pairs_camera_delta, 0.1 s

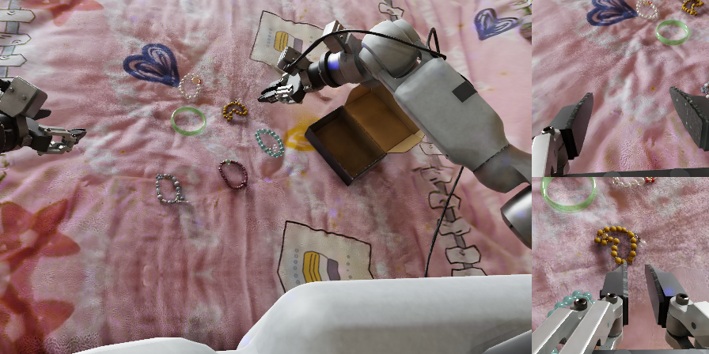R -5 -174 989, -71 15 68, 28 -83 48, 19. L -332 -88 762, 18 -19 96, 88 47 -7, 64. Camera 873, 18 -45 -87

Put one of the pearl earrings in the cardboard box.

R: position x=-16 y=-16 z=+15 rotation rx=-0.8 ry=+1.7 rz=-2.7 grip=-1 | L: position x=-15 y=+12 z=-21 rotation rx=+1.7 ry=-0.6 rz=-0.9 grip=+6
